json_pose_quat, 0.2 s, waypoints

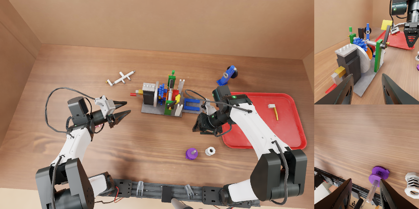R 254 -119 112, -18 43 -88, -7 -90 -43, 39. L 310 195 181, 50 -86 -13, -87 -50 2, 41. Camera 36 57 868, 40 1 -92, 7 -100 2
{"right": {"position": [0.254, -0.119, 0.112], "rotation": [0.220, -0.971, 0.013, 0.097], "gripper": 0.039}, "left": {"position": [0.310, 0.195, 0.181], "rotation": [0.334, 0.655, -0.371, 0.567], "gripper": 0.041}}

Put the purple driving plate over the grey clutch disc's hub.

{"right": {"position": [0.245, -0.128, 0.109], "rotation": [0.200, -0.961, 0.112, 0.152], "gripper": 0.040}, "left": {"position": [0.309, 0.194, 0.182], "rotation": [0.333, 0.655, -0.371, 0.568]}}
